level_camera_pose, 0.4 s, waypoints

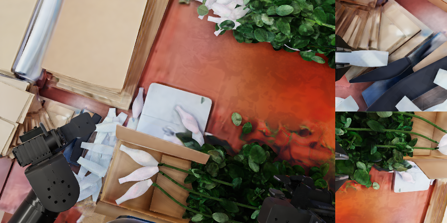R 230 789 5, -26 87 42, 30 -34 89, 24. L -328 966 107, -32 94 11, 45 25 -86, 15. Camera 1002, 0 98 20, 100 0 0
R557697251474587542530466589024 L418742277468594511545525414015

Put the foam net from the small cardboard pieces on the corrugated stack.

R558697251473587542529466589024 L416734276470595510545523414014
